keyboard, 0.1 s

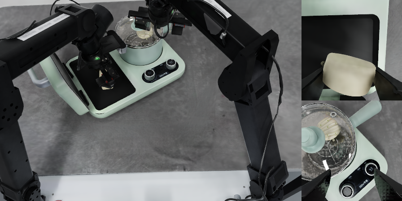R 20 546 595, 0 90 44, 98 8 -17, 57. L -144 634 485, 12 99 7, 52 0 -85, 58. Camera 752, -1 84 54, 100 1 0

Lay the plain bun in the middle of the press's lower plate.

L> a7 f1 w11 e2 x13
